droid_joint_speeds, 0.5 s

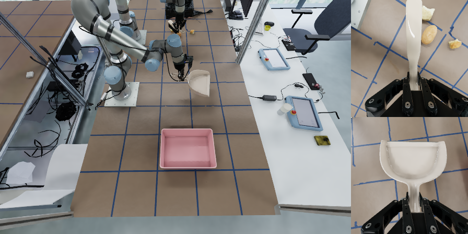R joints 78 -92 125 -134 -89 -4, 488 -337 153, 20 -2 -98, -14 -99 0, 30. L joints -91 -93 -114 -62 90 -123, 470 236 160, -1 0 -100, 85 52 -1, 25. Camera 439 -1131 998, -1 48 -88, 100 0 -1

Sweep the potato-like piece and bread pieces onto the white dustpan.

[0.00, 0.00, 0.00, 0.00, 0.00, 0.00, 1.00, 0.50, -0.17, 0.18, 0.00, 0.00, -0.50, 1.00]
